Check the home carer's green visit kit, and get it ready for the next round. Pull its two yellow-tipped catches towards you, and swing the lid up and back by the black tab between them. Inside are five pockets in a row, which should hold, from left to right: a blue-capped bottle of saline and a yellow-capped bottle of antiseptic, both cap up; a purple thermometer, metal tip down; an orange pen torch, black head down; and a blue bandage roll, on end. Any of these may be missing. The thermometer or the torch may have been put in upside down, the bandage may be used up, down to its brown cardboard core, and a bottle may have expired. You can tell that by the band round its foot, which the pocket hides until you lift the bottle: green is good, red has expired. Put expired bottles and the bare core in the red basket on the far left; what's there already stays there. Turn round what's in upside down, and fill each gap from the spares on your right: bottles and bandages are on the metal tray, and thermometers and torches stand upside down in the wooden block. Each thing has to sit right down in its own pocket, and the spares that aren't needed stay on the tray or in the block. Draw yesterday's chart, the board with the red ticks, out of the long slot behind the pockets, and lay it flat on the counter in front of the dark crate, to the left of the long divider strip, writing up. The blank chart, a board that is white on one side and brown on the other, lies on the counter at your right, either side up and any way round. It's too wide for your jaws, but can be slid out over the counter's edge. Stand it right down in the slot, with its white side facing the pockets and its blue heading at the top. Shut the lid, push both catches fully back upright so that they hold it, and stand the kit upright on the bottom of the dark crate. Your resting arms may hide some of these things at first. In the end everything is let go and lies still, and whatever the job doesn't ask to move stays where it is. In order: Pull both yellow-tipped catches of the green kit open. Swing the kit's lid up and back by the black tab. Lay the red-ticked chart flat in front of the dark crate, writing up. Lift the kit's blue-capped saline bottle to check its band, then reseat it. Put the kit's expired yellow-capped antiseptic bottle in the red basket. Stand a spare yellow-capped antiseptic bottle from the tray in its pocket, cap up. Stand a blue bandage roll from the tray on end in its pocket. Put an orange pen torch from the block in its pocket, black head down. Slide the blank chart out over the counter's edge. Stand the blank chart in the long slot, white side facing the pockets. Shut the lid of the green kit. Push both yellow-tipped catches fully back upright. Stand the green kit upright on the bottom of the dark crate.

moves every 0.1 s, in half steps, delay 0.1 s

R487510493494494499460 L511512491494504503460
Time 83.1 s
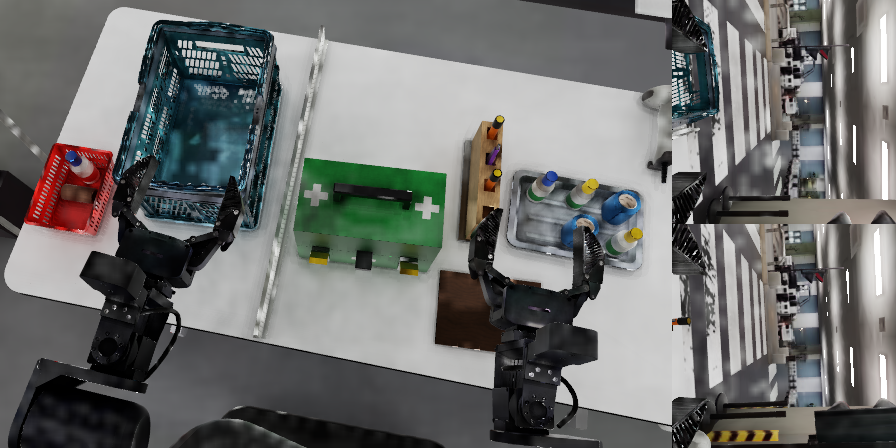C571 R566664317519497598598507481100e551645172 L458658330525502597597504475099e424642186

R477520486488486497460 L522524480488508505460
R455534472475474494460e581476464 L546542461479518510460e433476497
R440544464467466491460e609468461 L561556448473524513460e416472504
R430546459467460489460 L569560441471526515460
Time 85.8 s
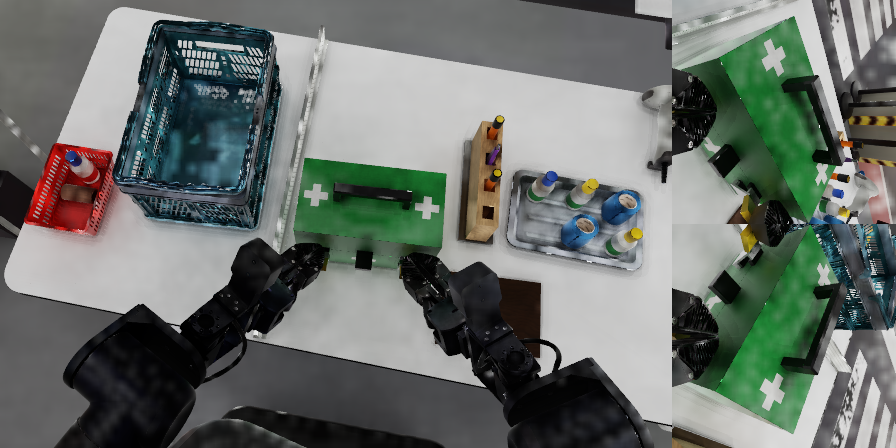C571 R529702307461557573588499547000e582644184 L495702311554557562575501434000e413646204

R496528478 L498526476
R498520482 L496520482
R499512490 L497512490
R500508496 L497506494
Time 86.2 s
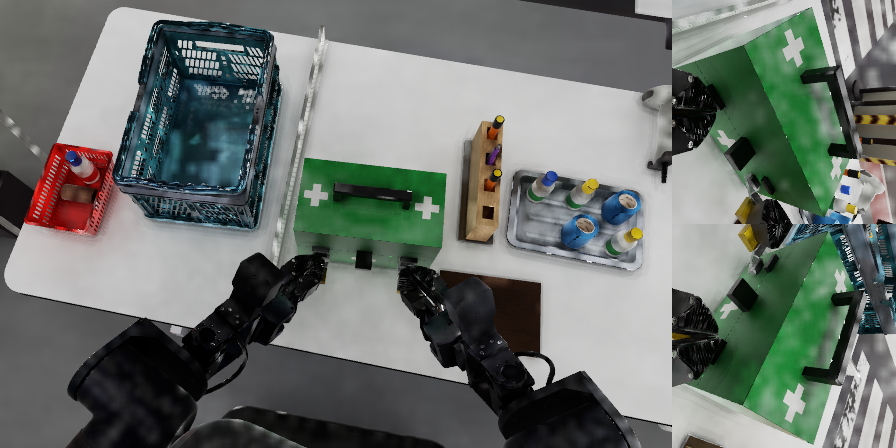C571 R528706304461557572588500547000e581644182 L495706308554557562575501434000e413646202

R500504498 L498504496
L498504496
L498502498
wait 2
R507470487 L498472484502496502500
R514440475 L497442472502490500500
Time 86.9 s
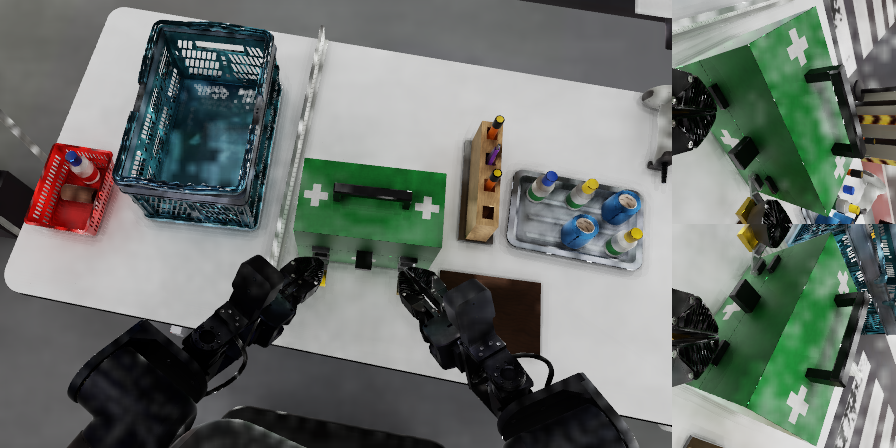C571 R528706303461558572588500547000e583643181 L494706307553558562575501434000e414645200

R552418477502492500540 L530462475508468495540
R586418479500484498540 L555498485515448492540
R613422487499484494537 L581524468513444487540
R611422489500482496519 L575530470511442489524e611512487
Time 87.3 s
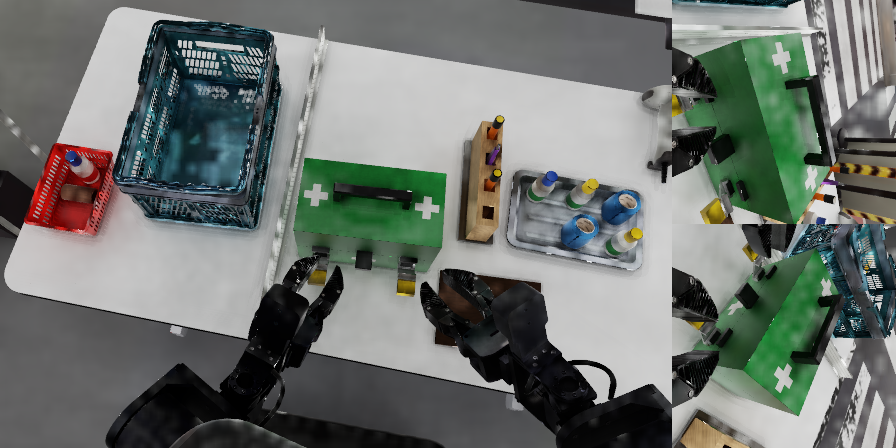C571 R539692297456558568584501554031e593635176 L500700304534550580591505459032e425645191

R611426487497482494508 L565530488509454491512e583518526
R611426489499484494500 L559528504508470495505
R582442492500488496500 L533526529504484498500
R560464494500494496500 L521524546e503526570
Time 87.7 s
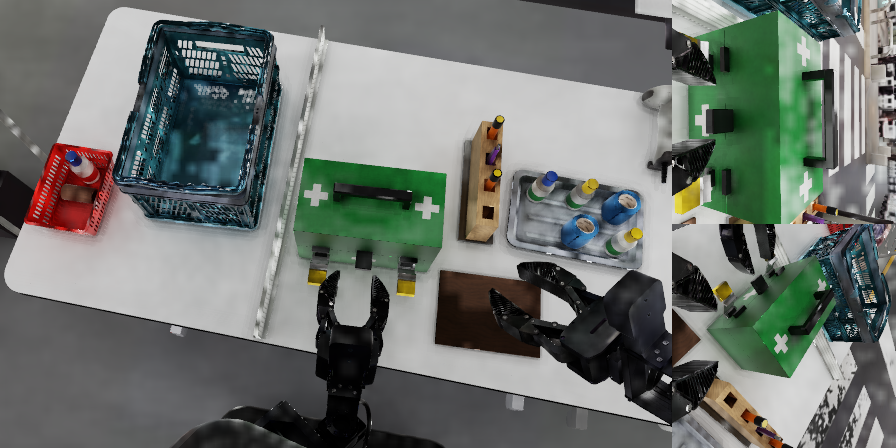C571 R559677294448561561576501565044e606623174 L510706303510543590599501489049e441648194

R528484497 L505514546e490520561
R510494501 L505506534
L506502516502502500473
L503500506500500500473e495504513
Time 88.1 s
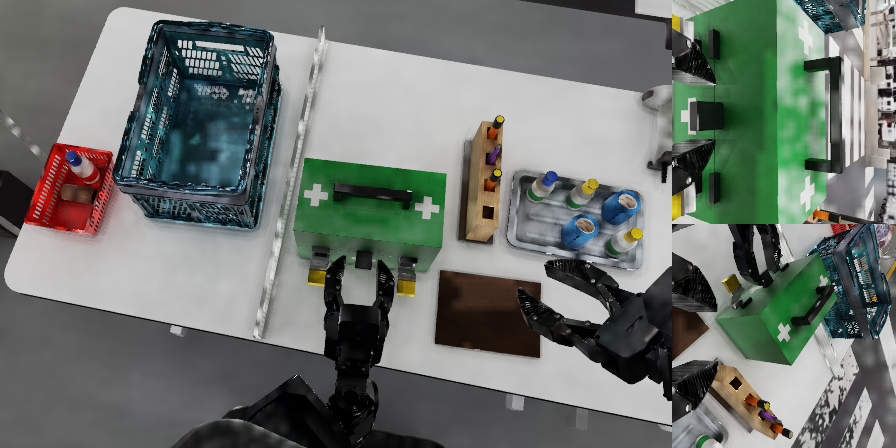C571 R565674293448561560575500566044e608619174 L512709310509543590599502489046e442652204

L502498504500500498480
L502496504502500500493
L498496504
L498498504
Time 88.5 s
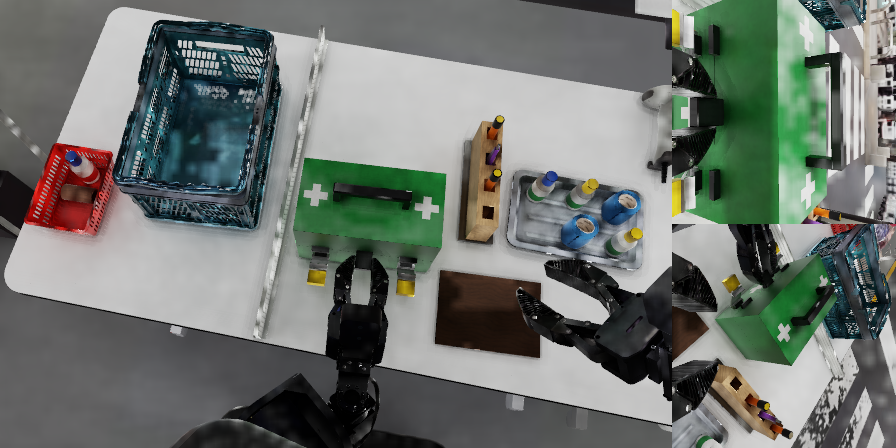C571 R565674293448561559575500566044e608619174 L512710309510543590599501489026e441652205

L498498504
L498498504
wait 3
L500484504496500498500
L501470506494500499500
L502440516490500499500e474504523
L504424522486500501500e473508537
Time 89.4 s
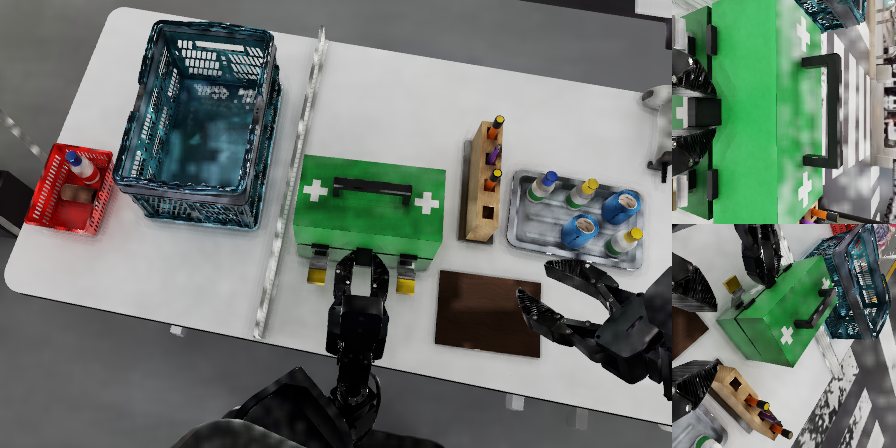C571 R565674293448561559575500566044e608619174 L512707310509547588599501489026e440652206

L510410537490502501500
L512410545488502499506
L509422553486500499500
L510424563488500497500e526506582
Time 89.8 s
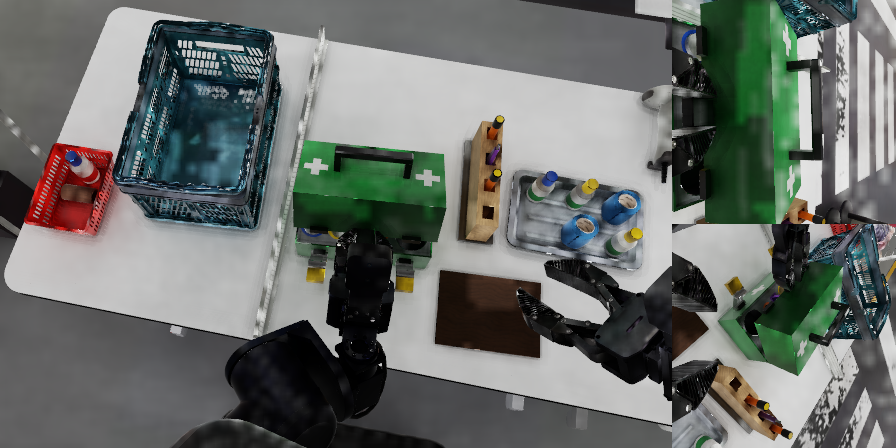C571 R565674293448561559575500566044e608619174 L513692317508558581599503489026e440653214

L509438569488500499500e526502598
L510442579490502501500
L510456581486500501500
L508468584486500501500e511474628
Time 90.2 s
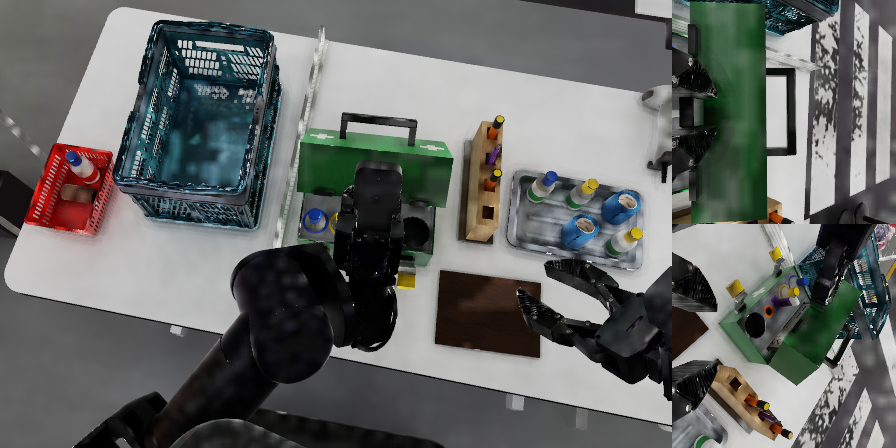C571 R565674293448561559575500566044e608619174 L515681330508566574599501489026e447653232

L509482588486500503500
L509494588484500504500
L508508584484500504500
L506518582484502504500
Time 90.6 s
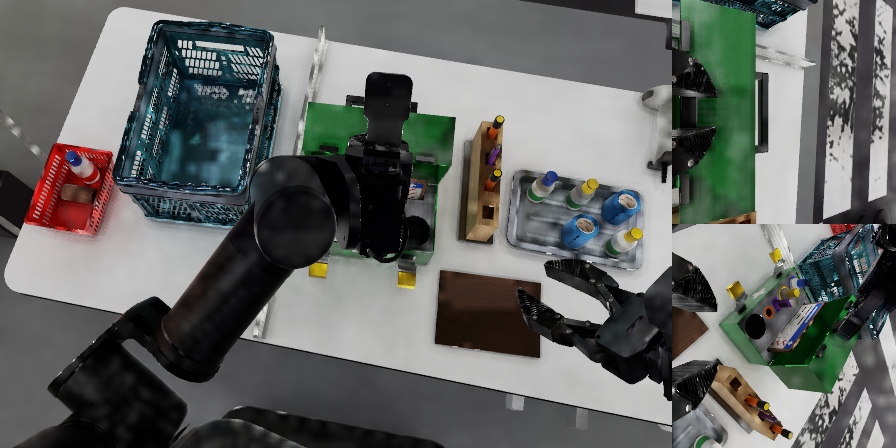C571 R565674293448561559575500566044e608619174 L517677347507574567599501489026e450646255

L504520560486502503500
L502518542490500503500
L500512518e495478531
L498508502e491492513
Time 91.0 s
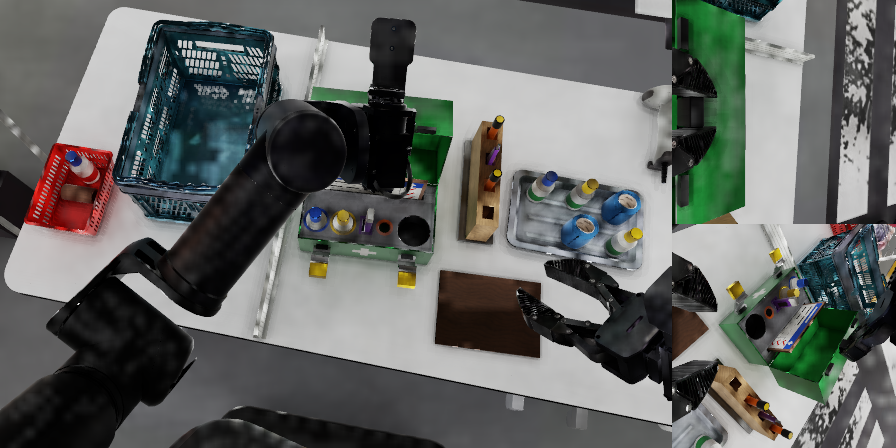C571 R565674293448561559575500566044e608619174 L518679358507579561599500489026e452637268

L500506498
L500508498
L500508496
L500506496
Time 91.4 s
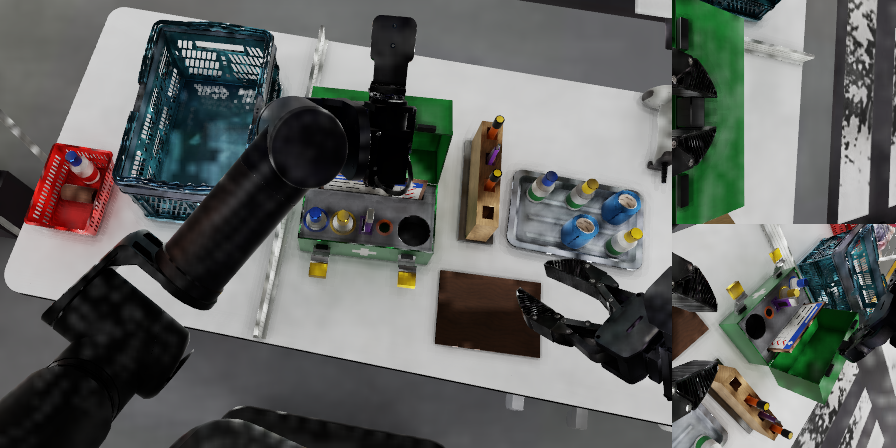C571 R565674293448561559575500566044e608619174 L518680359506579560599501489026e451636270

L500504496
L500504498
L500504498498500500519
L500504498498500500519
L502504498500502500515
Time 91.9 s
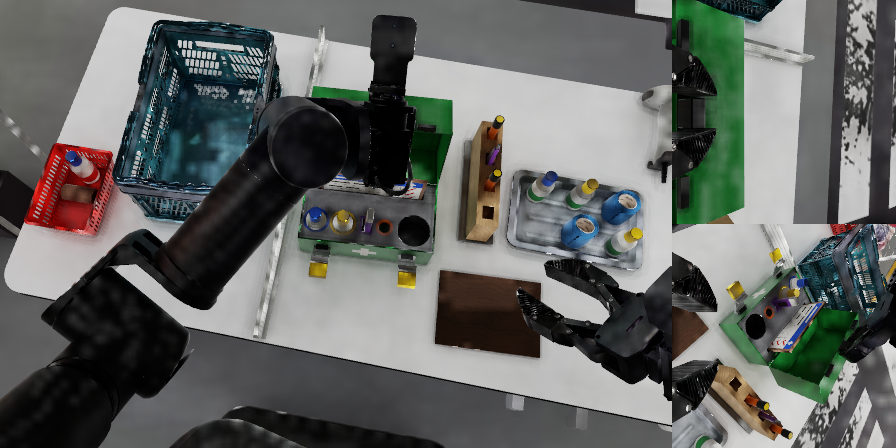C571 R565674293448561559575500566044e608619174 L518680359506579560599501489034e451636270

L502502496500502500506
hold
hold
L502496502
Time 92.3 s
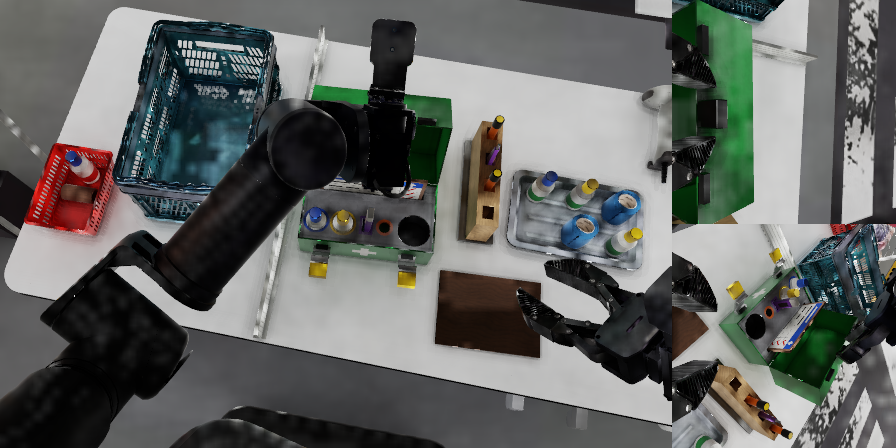C571 R565674293448561559575500566044e608619174 L518681358506580560599502488044e451637269

L502496502
L498476480
L496456456
L497458450496518502491
L495468450492536505491e442484528
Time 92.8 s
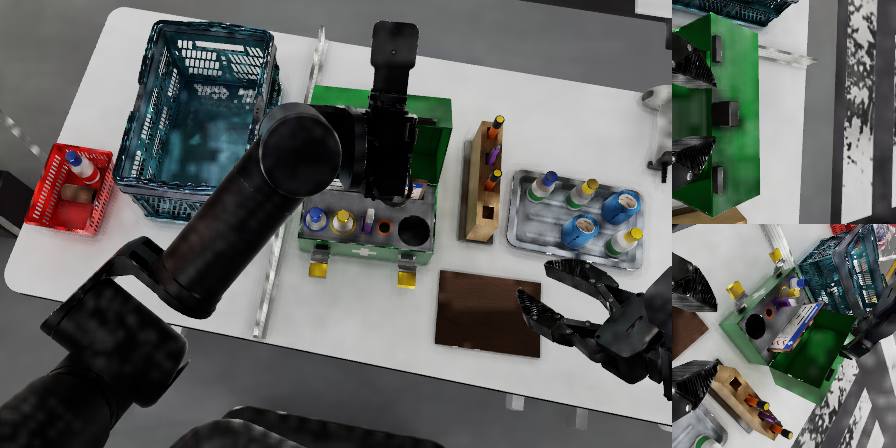C571 R565674293448561559575500566044e608619174 L518676352507580559599502485043e449637269

L485488471493552511493e423458556
L485506487494566517500
L487514489492568517500
L485514491492566517500
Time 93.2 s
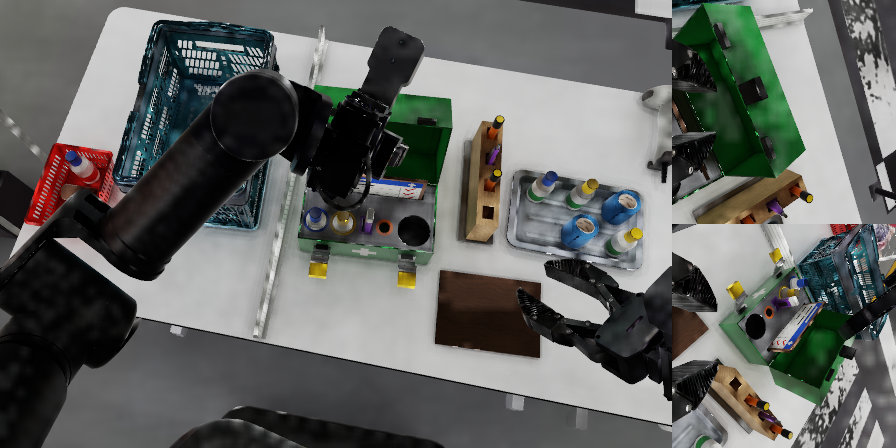C571 R565674293448561559575500566044e608619174 L517675344524586546584506446036e438629278

L485514491492566519500e461398570
L487512489490568519500e463380568
L479514492492570521500
L479518486490576521500e487378548
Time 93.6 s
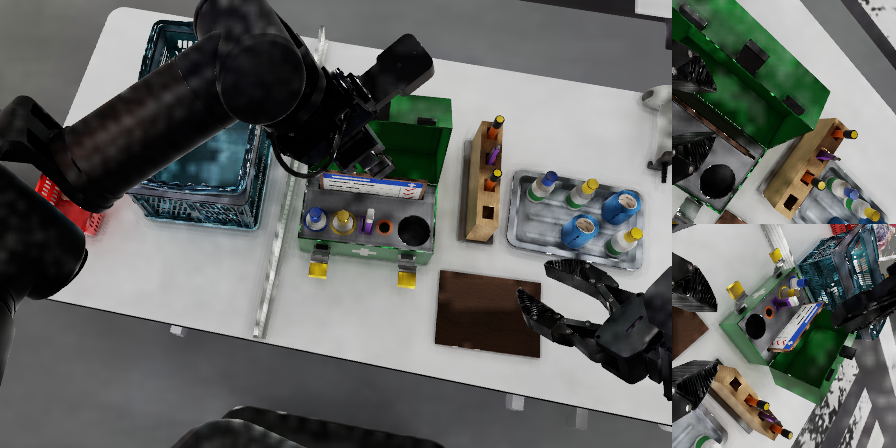C571 R565674293448561559575500566044e608619174 L516678341532591526550507414036e431612290

L476520482490582521500e498384538
L470522483488586523500e511398529
L467520487492570521500e516426519
L469518491494550519500e517454510
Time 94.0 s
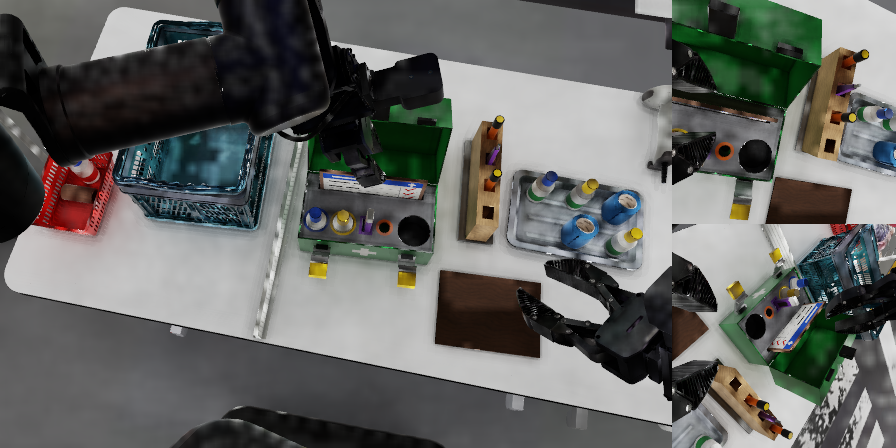C571 R565674293448561559575500566044e608619174 L515681338531595504504503400036e431595296

L482508502499520510500
L496502504
hold
hold
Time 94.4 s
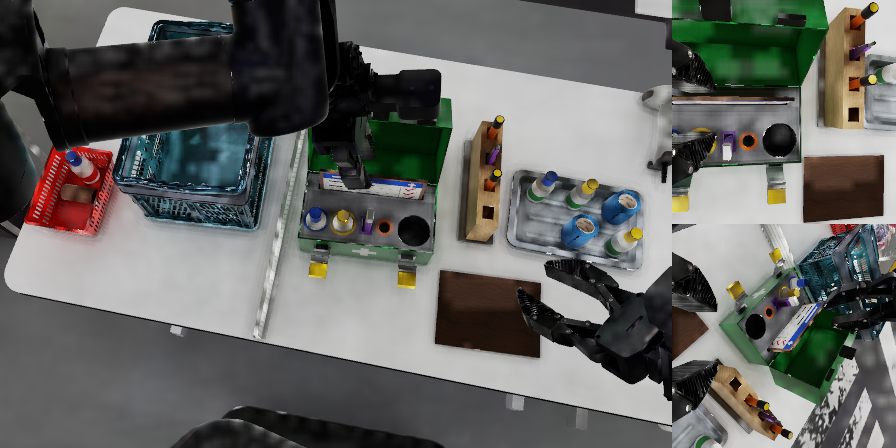C571 R565674293448561559575500566044e608619174 L512683337525597497488501401036e434591297

hold
L503510506
L507522509
L515548513
L522568516
L513572509
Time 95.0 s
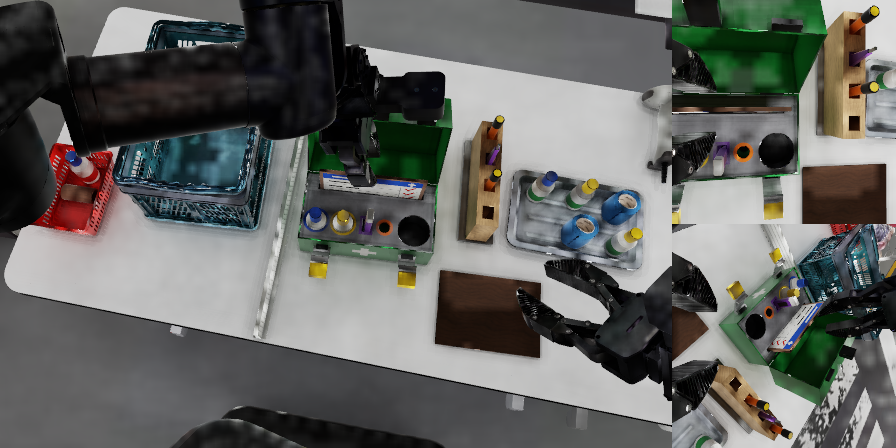C571 R565674293448561559575500566044e608619174 L515689340526597499488502401036e437593297

L502568504
L498546500
L498524496
L500508500500498500464
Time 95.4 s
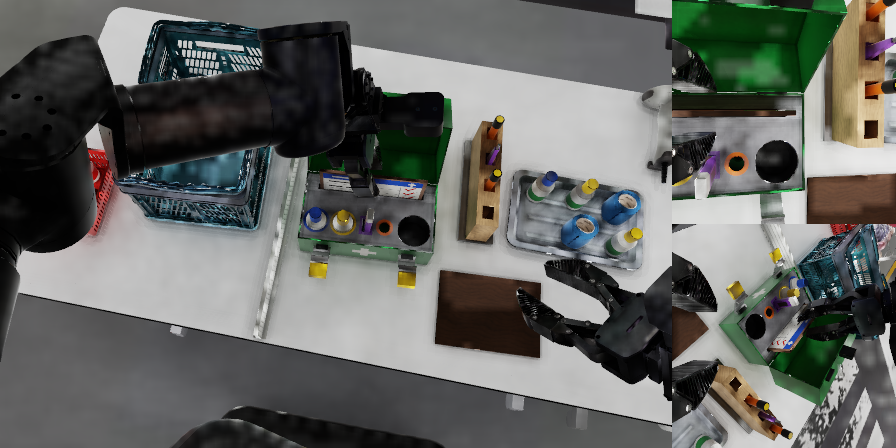C571 R565674293448561559575500566044e608619174 L516700341525597498488501401036e443600295

L500504500500498500464
L502502498500500500475
L502500498500500500494
hold
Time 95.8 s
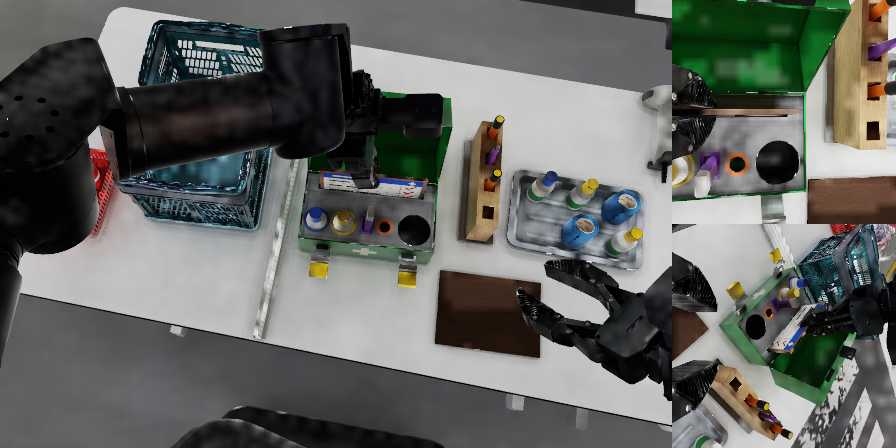C571 R565674293448561559575500566044e608619174 L516701341525597498489501401005e443600295

hold
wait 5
L500492500
L500486500
L500466502
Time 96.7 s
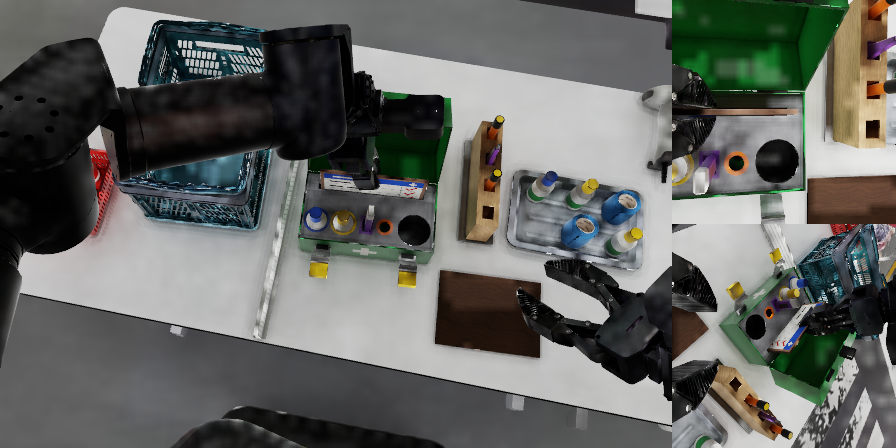C571 R565674293448561559575500566044e608619174 L516700340525597498489501401005e443600295

L500450502
L502436502
L502430502
L502406500
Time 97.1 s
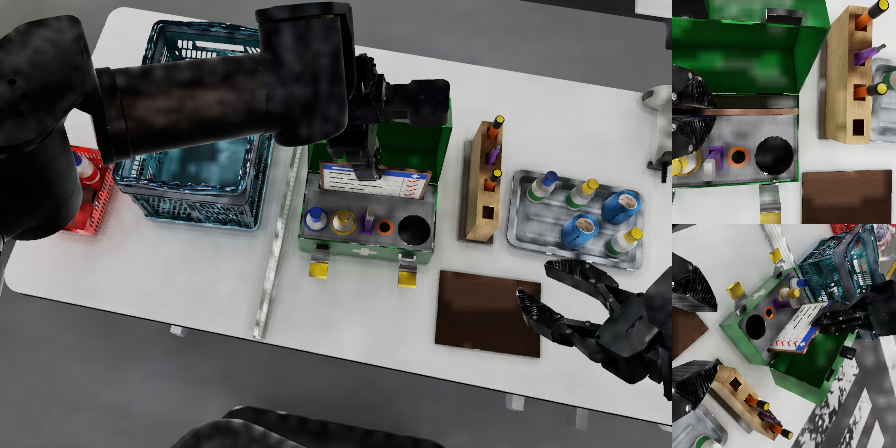C571 R565674293448561559575500566044e608619174 L516690340525597498489501401005e440594296

L502384498
L486382483499488490496e438468500
L469390469498476480496e402496490
L437428436494454464496
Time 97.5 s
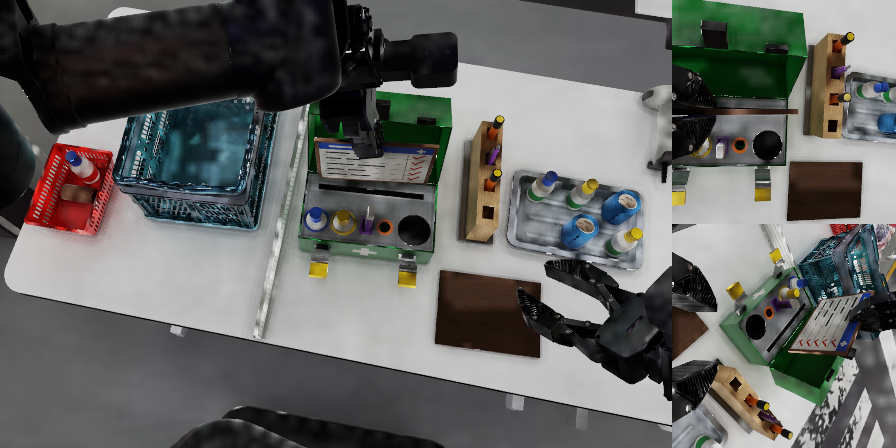C571 R565674293448561559575500566044e608619174 L513669338529596500496501400005e430588296

L417456414495436452496
L396474402493428446496
L393470398494424442496e292568312
L384472407493420446496e295492281
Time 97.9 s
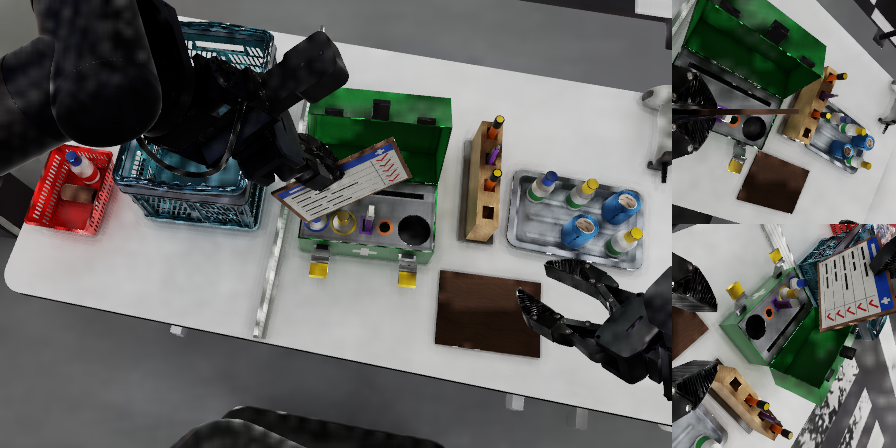C571 R565674293448561559575500566044e608619174 L498659323556581516538492408005e398602279

L425492433493454473496
L456496442496470476496
L459488454498468476496
L433502434491454469496
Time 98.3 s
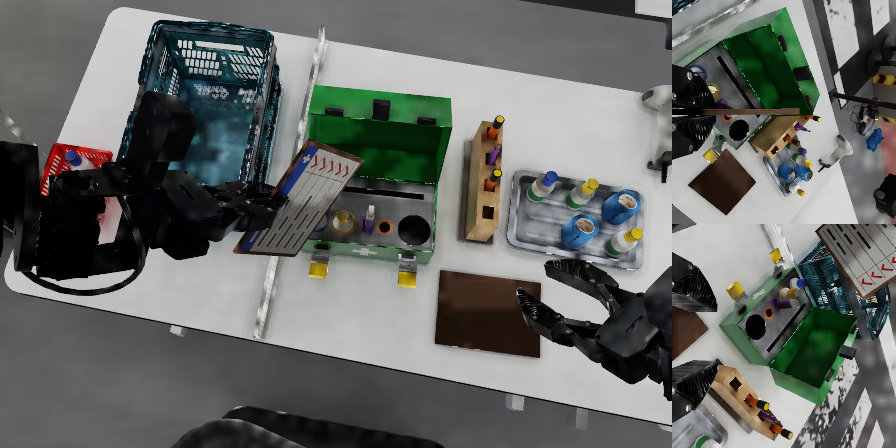C571 R565674293448561559575500566044e608619174 L483655312565566538566477428005e372594249

L422500427491436453496
L404516423489420445496e488424455
L394524420486410435496e493504467
L387538431483400429496e499590466
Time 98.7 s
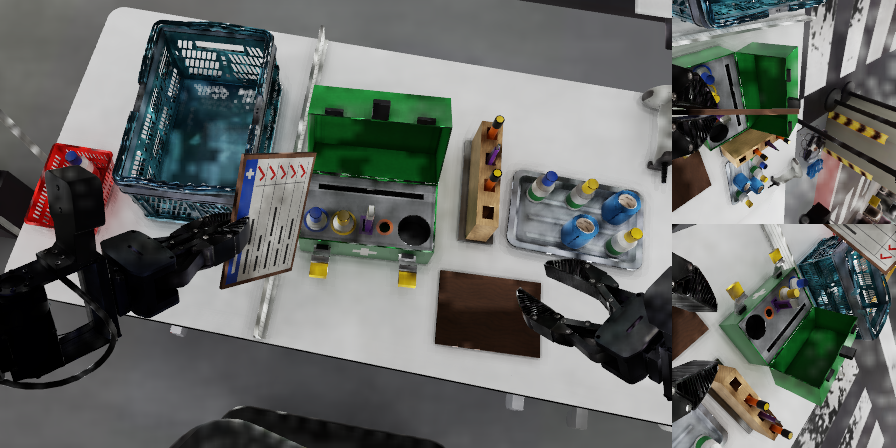C571 R565674293448561559575500566044e608619174 L473655305564550559577458452005e367580238

L385554439483394427496e512654455
L394572448481396430496e534696440
L405584455483400431496e559704422
L422586465486412439496e578674410
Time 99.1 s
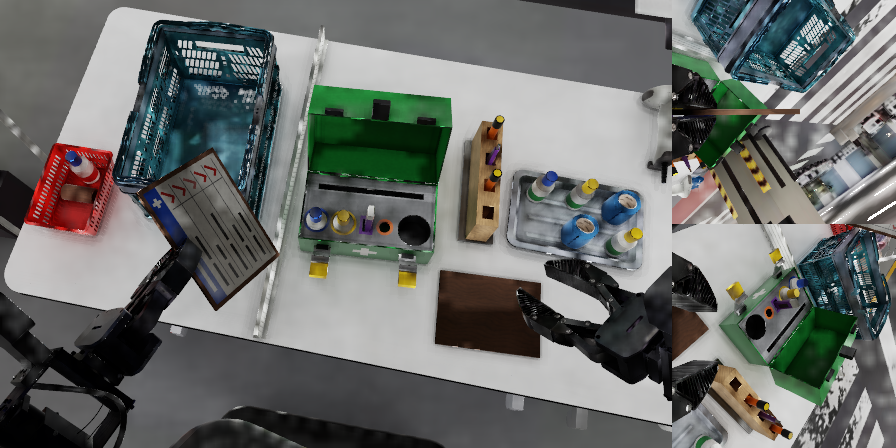C571 R565674293448561559575500566044e608619174 L455661299534531588563422503005e370603230

L440570480491424447496
L447562495495432454496
L458568498496440458496
L469590507497460474496
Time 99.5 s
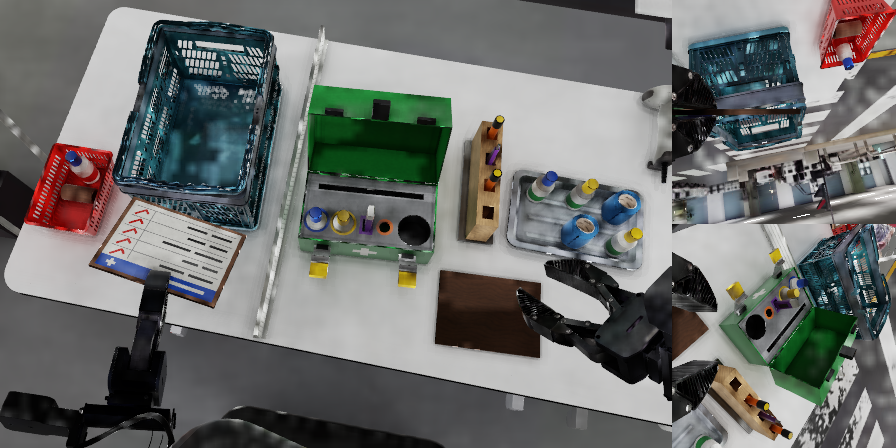C571 R565674293448561559575500566044e608619174 L443678295496533594519407533005e387631214

L480608518501476486496
L484628524502488496496e568530433
L488636525e572534455
L483622514
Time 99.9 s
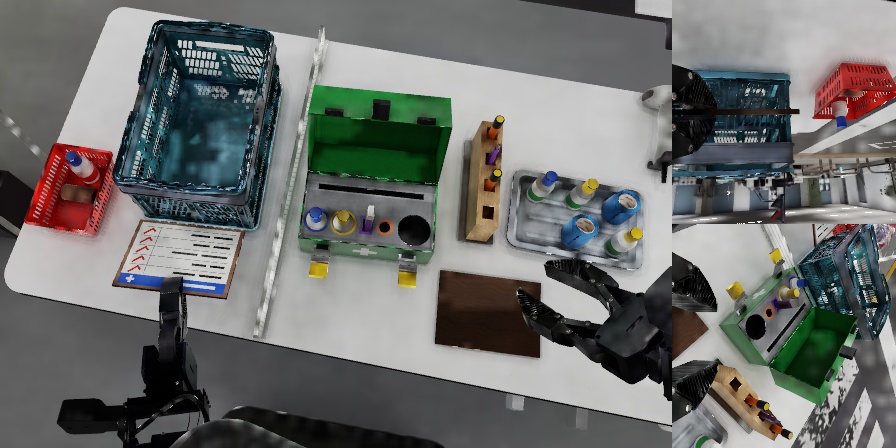C571 R565674293448561559575500566044e608619174 L442701299486534593503406534005e400639202

L487592511
L495550511
L494526505
L498508502
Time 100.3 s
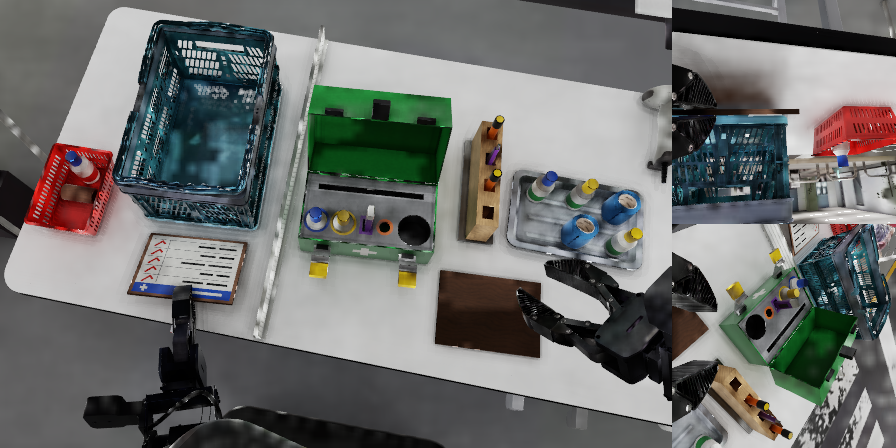C571 R565674293448561559575500566044e608619174 L441718300485534593504407535005e408643201

hold
hold
hold
L498502502498500500521
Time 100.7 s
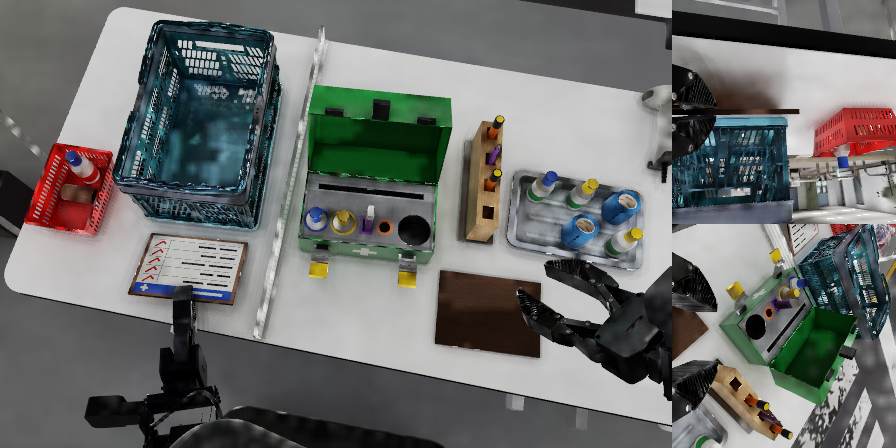C571 R565674293448561559575500566044e608619174 L441718301485534593504406535005e409644201

L500502502496500500521
L500504500494500501517
L502506500490502501507
L500508496486502501500
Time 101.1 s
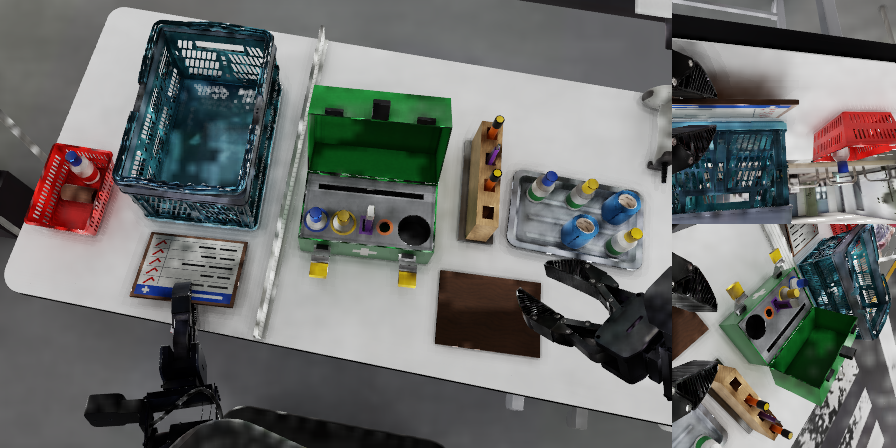C571 R565674293448561559575500566044e608619174 L440719301484538591504408539023e408644202

L502506496486500501500
L501508488482500502500
L500508482478500502500
L500506476482502502500
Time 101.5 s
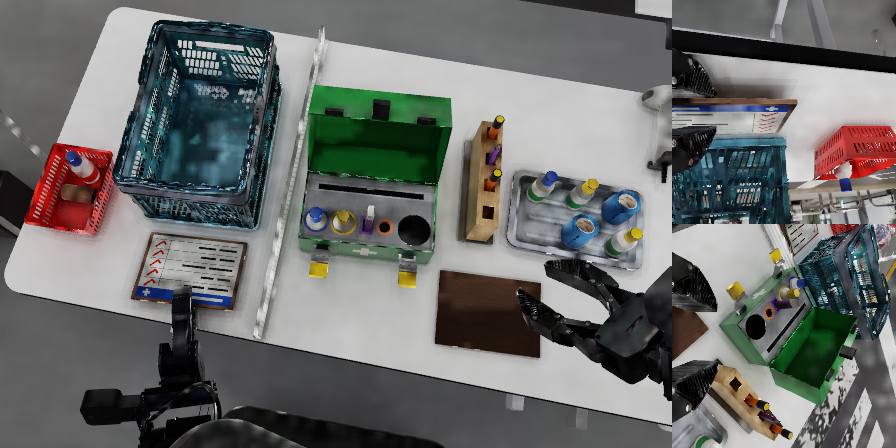C571 R565674293448561559575500566044e608619174 L440722298483549586505414550024e406643204

L504502476488502501500
L499502472492500501500
L499502472494500501500e500492478
L498502476e502494476
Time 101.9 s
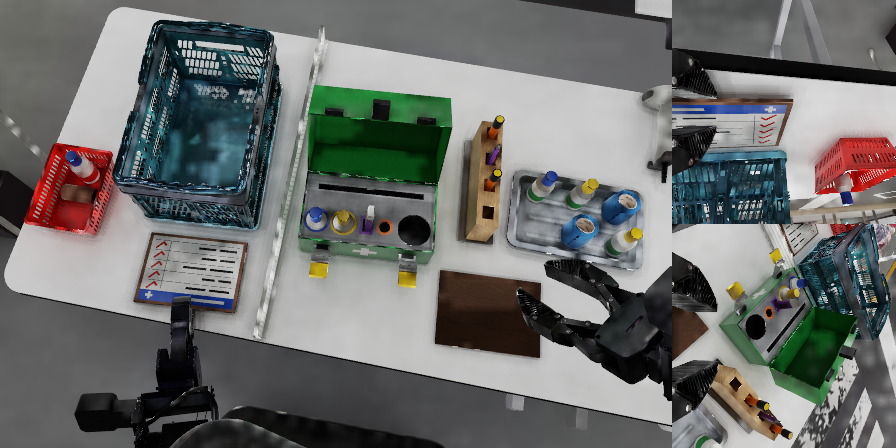C571 R565674293448561559575500566044e608619174 L440722294484554582507417556024e403642204

L496504480
L497502490
hold
hold
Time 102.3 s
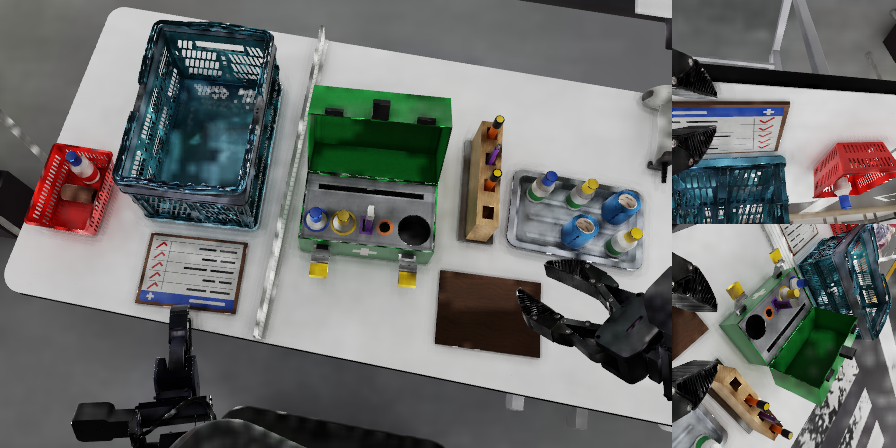C571 R565674293448561559575500566044e608619174 L439722291483555582507418557024e403641202

hold
L500476496
L500450496
L508414497498510504500
L516388498499520508500
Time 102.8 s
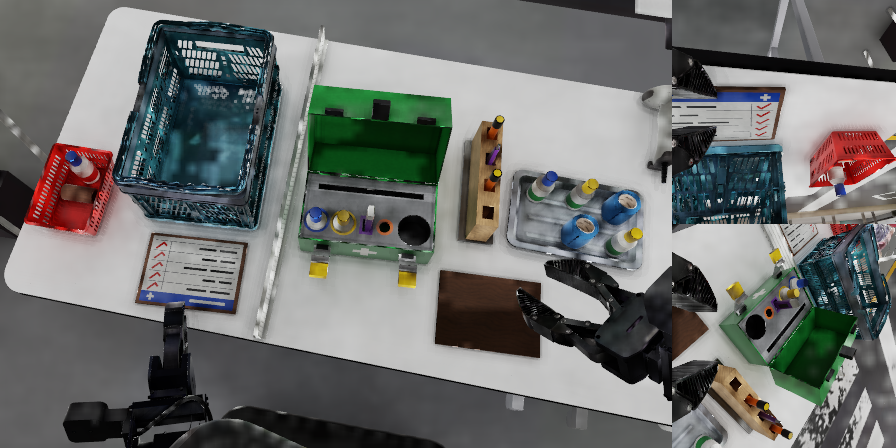C571 R565674293448561559575500566044e608619174 L439715291483556581508418557024e400639203

L540396514504546520515e432454527
L557416525505568532515e425438532
L546432522504574542511
L551426529508578541500
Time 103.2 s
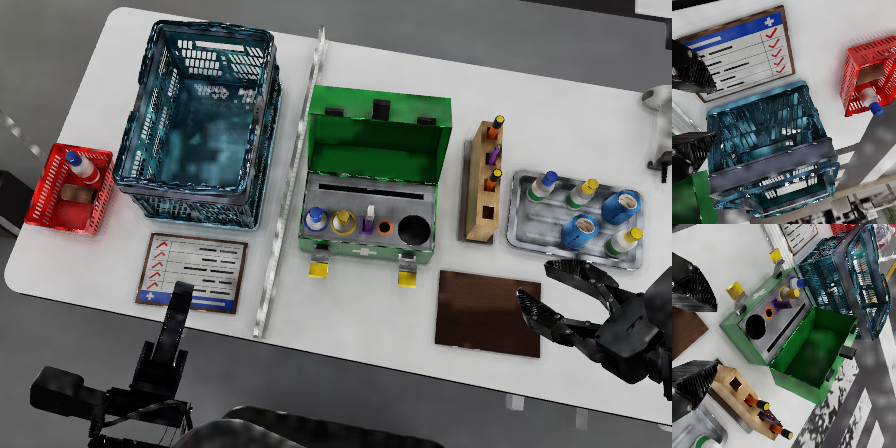C571 R565674293448561559575500566044e608619174 L447694294505552585543422545037e385628211

L555430533508578539500
L554432537508576539500
L552442539510574539500
L552450543512574537500
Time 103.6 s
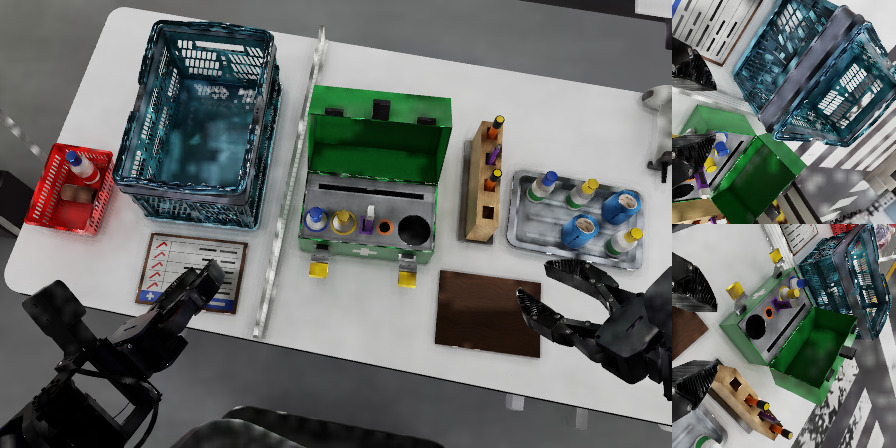C571 R565674293448561559575500566044e608619174 L459682300537555575579439505039e370606229

L551466545510572537500
L547474552512570537500
L548488556513568535500
L544500562513566535500
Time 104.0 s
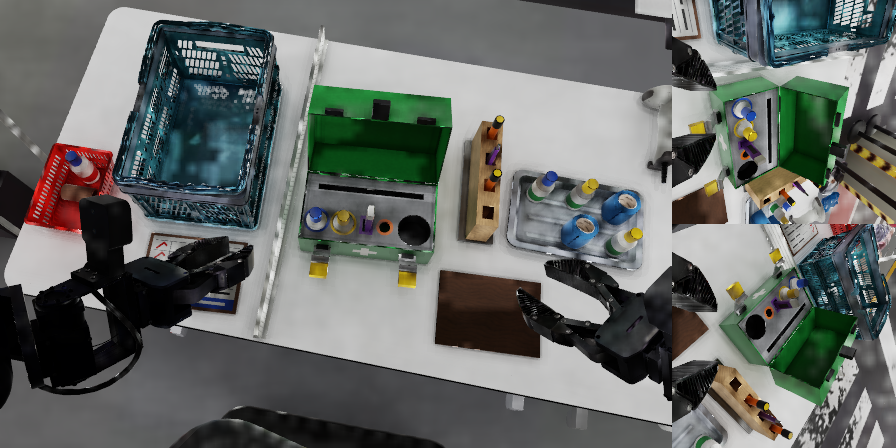C571 R565674293448561559575500566044e608619174 L470678306557565551582463456039e369595240

L545514564512564535500
L545524566512564535500
L547528566511564533500
L548532560509562533500e595554605
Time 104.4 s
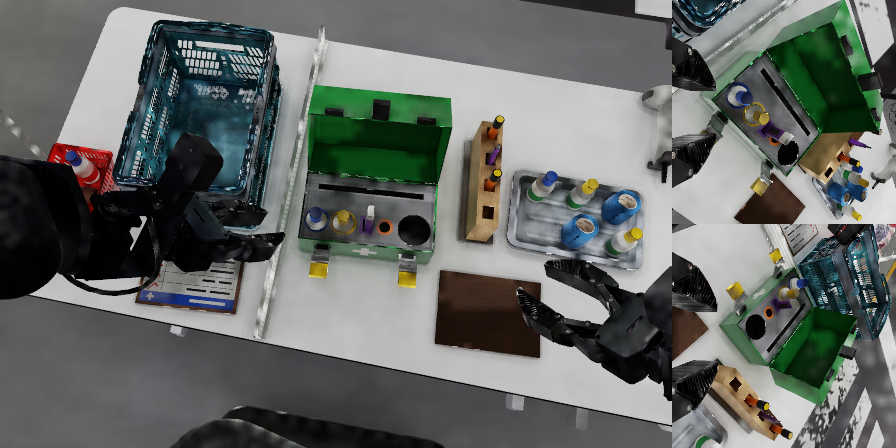C571 R565674293448561559575500566044e608619174 L480684316558577526556485419039e379610253

L549536553507562533500e597524607
L551536547507562531500
L534530537507548525500
L521524526504532520500
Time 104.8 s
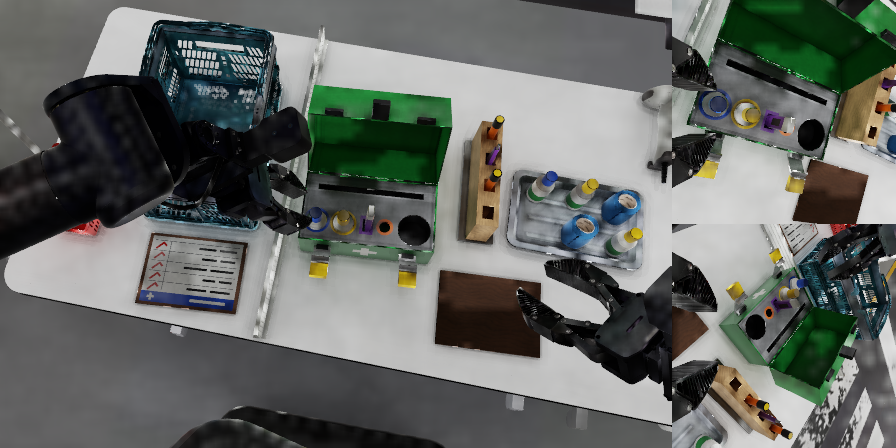C571 R565674293448561559575500566044e608619174 L490691325547588507516499401039e397615273

L505514514501516512500
L501504506
L496502504
hold
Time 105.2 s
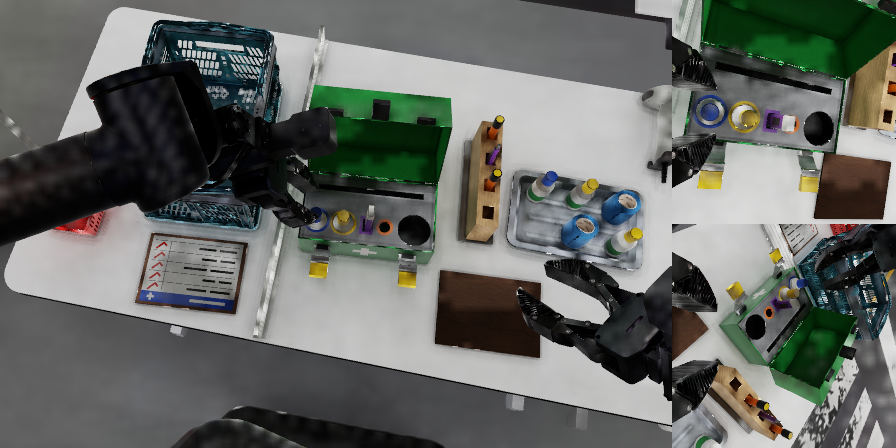C571 R565674293448561559575500566044e608619174 L492693328542591502506500400039e404612279

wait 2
L506520501
L514540501502498500500
L512560495
L507572493
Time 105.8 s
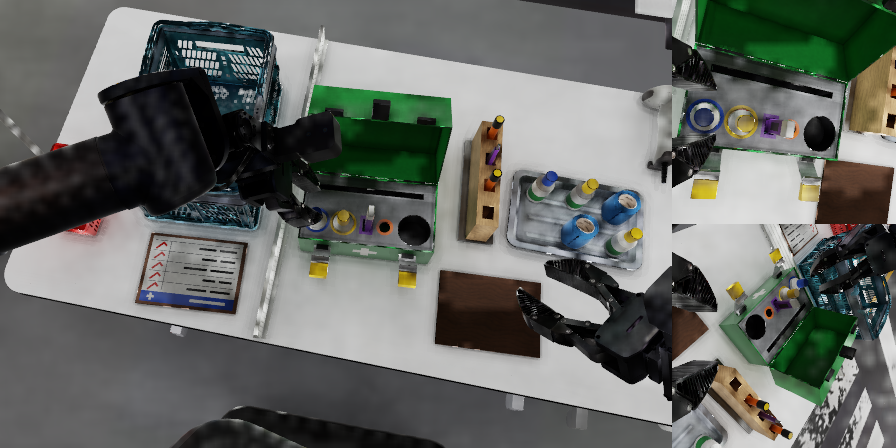C571 R565674293448561559575500566044e608619174 L494698329542591504506502400039e405614279

L502554496
L499530494
L500510500500500500470
L500504500500500500470
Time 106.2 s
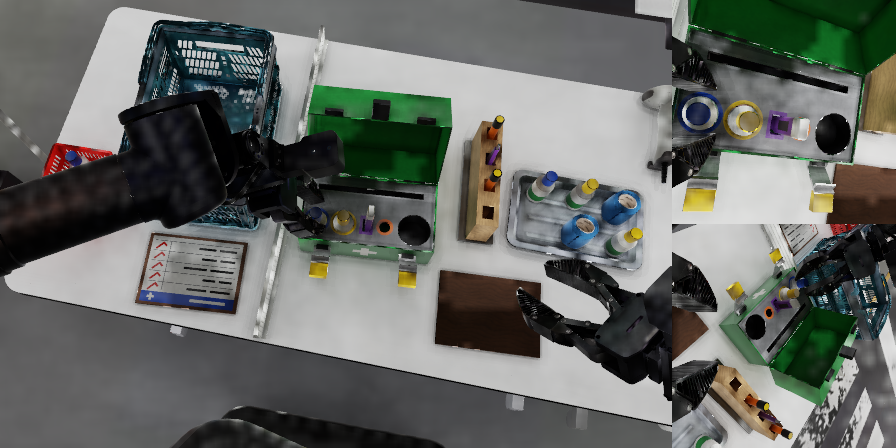C571 R565674293448561559575500566044e608619174 L494706328542591504506501400035e408618278

L500502498500500500478
L500502498500500500490
L500502498500500500490
L500502498500500500490
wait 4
L500496500
L500492500
L500478500
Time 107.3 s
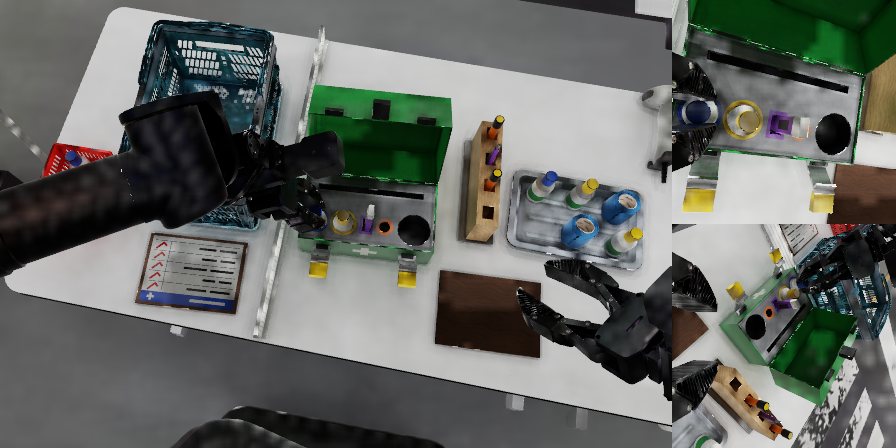C571 R565674293448561559575500566044e608619174 L494707328541591504506501400020e408618278

L500466500
L502460502
L502460502
L500470502
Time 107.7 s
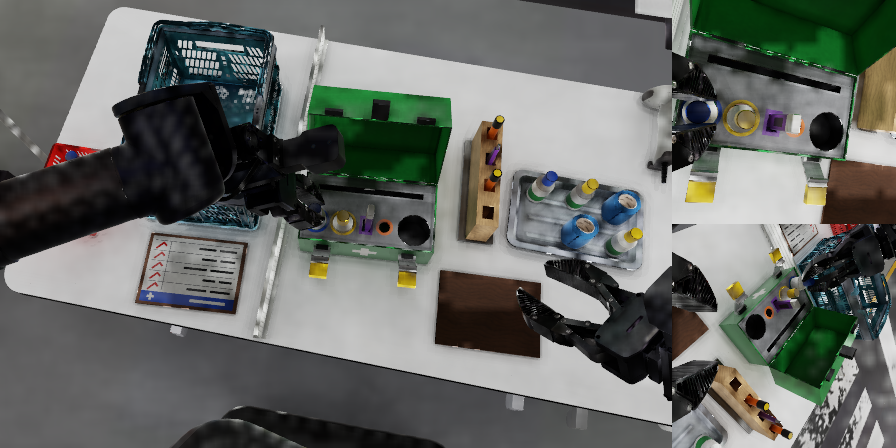C571 R565674293448561559575500566044e608619174 L494701328541591504506501400020e407616279

L500478502
L500488502
L502492502
L500496502
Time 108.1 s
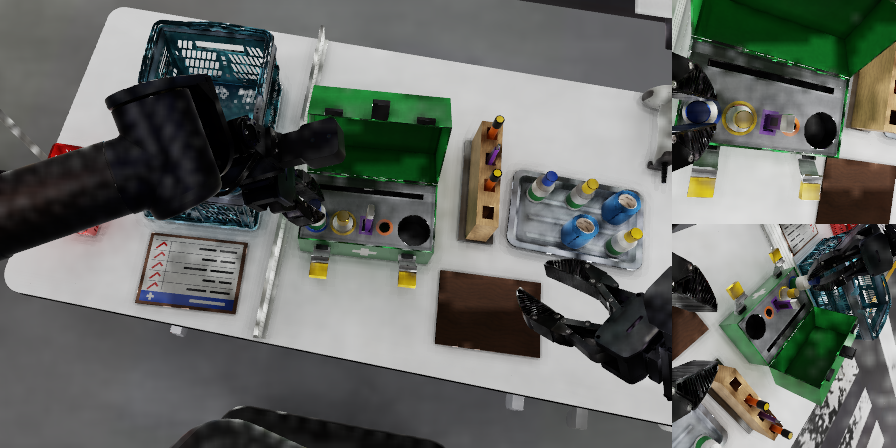C571 R565674293448561559575500566044e608619174 L494698328541591504506501400020e406615279

L500496502
L500496502
L502496502
L502496502
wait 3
